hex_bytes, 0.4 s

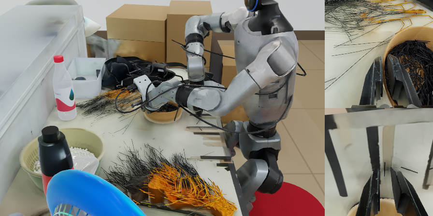R 126 596 1032, 11 99 -1, -8 0 -100, 14. L -63 572 1027, -31 62 72, 86 -15 49, 6. Camera 612, 0 49 87, 100 0 0

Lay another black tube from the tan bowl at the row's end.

8098046E1800800800D3F800800800800800800F2A
